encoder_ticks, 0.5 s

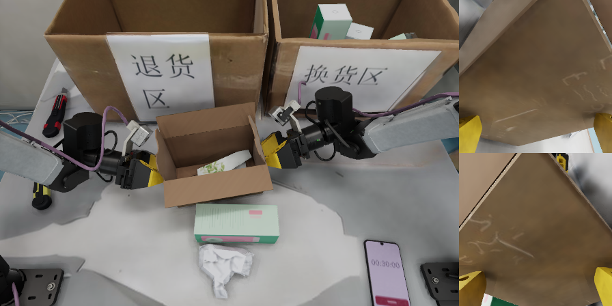R joints 41 124 64 35 -64 22, 261 -57 92, -28 94 -19, 72 7 -69, 80. L joints -30 108 33 46 66 -25, 223 177 80, -15 -97 -20, -63 -6 77, 84. Camera -71 31 631, 53 -1 -85, -1 -100 0
2514,3458,2776,2441,1325,2294,80,1707,3278,2420,2576,2802,1763,84

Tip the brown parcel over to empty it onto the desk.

2513,3477,2769,2451,1322,2310,80,1718,3314,2426,2655,2783,1751,84
